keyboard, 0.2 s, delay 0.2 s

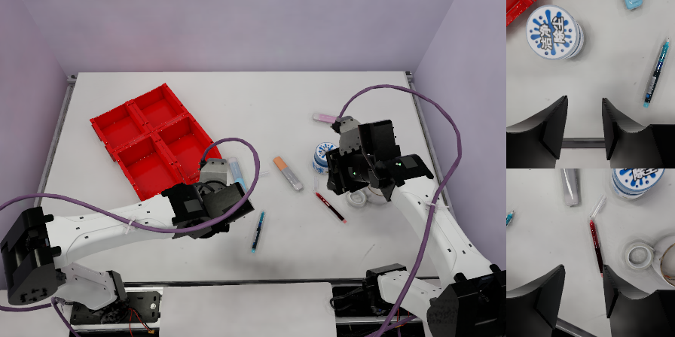R 207 806 439, -34 80 50, 89 10 44, 39. L -93 834 357, -3 79 61, 100 5 -2, 38. Camera 953, 1 86 51, 100 -1 0

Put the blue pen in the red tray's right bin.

R> a1 f14 w6 k2 q2 l3 x1 L> d19 f13 s2 k3 e2 x1
